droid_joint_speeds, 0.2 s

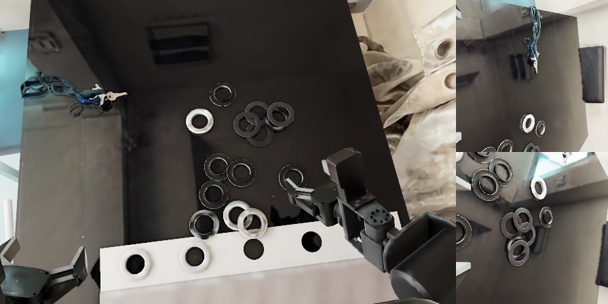R joints 24 -18 10 -148 -18 66 -7, 337 -129 123, 70 28 -65, 35 -94 -2, 77. L joints 53 7 41 -158 20 48 -32, 256 331 202, 79 -20 -58, -24 -97 0, 107. Camera 152 52 843, 33 -4 -94, -12 -99 0

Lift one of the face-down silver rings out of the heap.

[-0.65, 0.36, 0.72, 0.67, 0.21, 0.05, -0.31, 0.47, 0.00, 0.00, 0.00, 0.00, 0.00, 0.00, 0.00, 0.00]
